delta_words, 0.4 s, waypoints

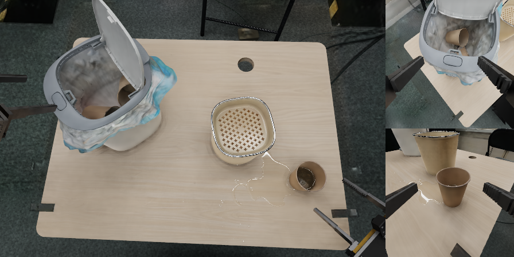R 304 636 39, -61 38 70, 75 0 66, 92. L -288 428 205, 38 82 42, 74 1 -68, 78. Camera 737, -2 95 31, 100 2 0

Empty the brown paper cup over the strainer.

R down 6 away 2 cw 1 L down 3 near 1 tipaway 0 open 1
